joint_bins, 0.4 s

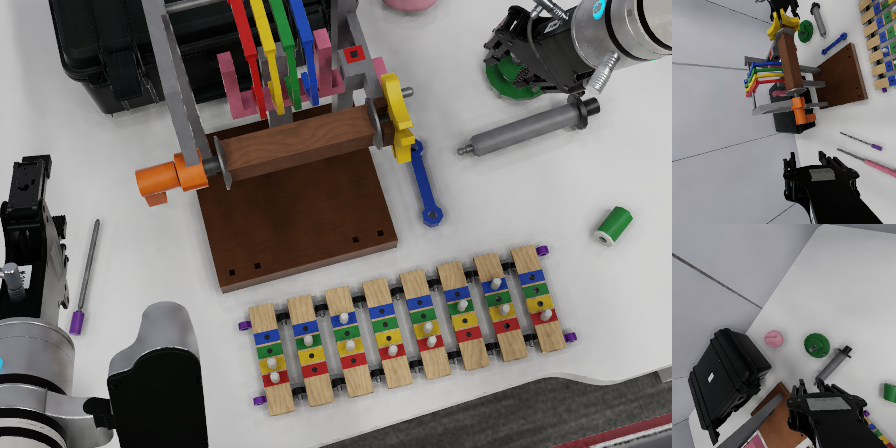R joints 35 93 -119 -76 48 58 82, 445 -184 137, 38 20 -90, -63 -66 -42, 29. L joints 31 -129 113 120 173 34 -75, 382 203 233, 87 -8 -48, -47 14 -87, 50. Camera 110 69 822, 32 -9 -94, -27 -96 0

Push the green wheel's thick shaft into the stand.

136 126 108 133 118 119 92 116 128 128 128 128 128 128 128 202
